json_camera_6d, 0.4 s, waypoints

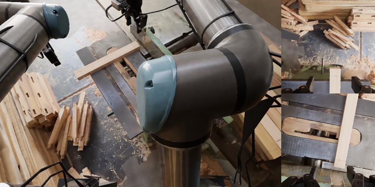R -29 -302 763, 1 45 89, -70 -64 33, 63. L -349 -146 679, 1 44 90, -56 -74 37, 75. Camera 755, -1 -44 -90
{"right": {"position": [-0.029, -0.302, 0.763], "rotation": [-0.718, 0.626, -0.306, -0.696, -0.639, 0.326], "gripper": 0.063}, "left": {"position": [-0.349, -0.146, 0.679], "rotation": [-0.829, 0.504, -0.241, -0.559, -0.741, 0.372], "gripper": 0.075}}

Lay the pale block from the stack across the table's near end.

{"right": {"position": [0.141, -0.257, 0.725], "rotation": [-0.305, 0.857, -0.415, -0.952, -0.271, 0.141], "gripper": 0.034}, "left": {"position": [-0.373, -0.135, 0.643], "rotation": [-0.830, 0.503, -0.241, -0.557, -0.742, 0.374], "gripper": 0.075}}
